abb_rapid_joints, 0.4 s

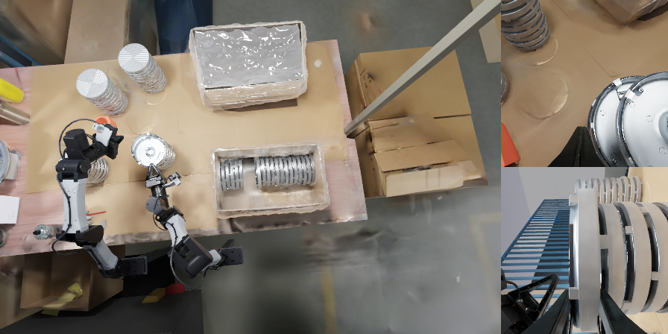R joints 38 98 45 52 28 90, 425 0 213, 98 18 -1, -1 -1 -100, 22. L joints -6 127 142 -62 22 22, 545 108 274, 58 -44 -69, -60 -80 1, 0. Camera 191 -389 1317, 17 -2 -98, -10 -100 0
T_ROB_R: MoveAbsJ [37.7,98.4,45.5,52.2,27.6,90.0], vmax, fine, tool0;
T_ROB_R: g_MoveTo 21.9;
T_ROB_L: MoveAbsJ [-5.9,126.8,141.5,-62.4,22.1,21.9], vmax, fine, tool0;
T_ROB_L: g_MoveTo 0.0;

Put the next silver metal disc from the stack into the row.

T_ROB_R: MoveAbsJ [37.3,89.1,49.2,37.5,27.3,88.0], vmax, fine, tool0;
T_ROB_R: g_MoveTo 0.0;
T_ROB_L: g_MoveTo 0.3;
